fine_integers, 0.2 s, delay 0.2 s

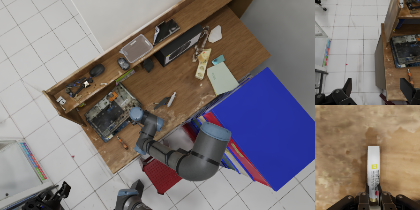R 453 -170 21, 0 0 -100, -8 100 0, 17. L 374 319 420, 48 -3 -88, -1 -100 3, 87. Camera 291 -187 1345, 13 -10 -99, -60 -80 0
45294,-16997,2063,1228,-31385,-41,1691,37407,31898,42002,30126,-48,7683,8730

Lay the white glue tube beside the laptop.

45128,-17089,1618,1333,-31375,-37,3059,37407,31899,42003,30126,-48,7683,8733
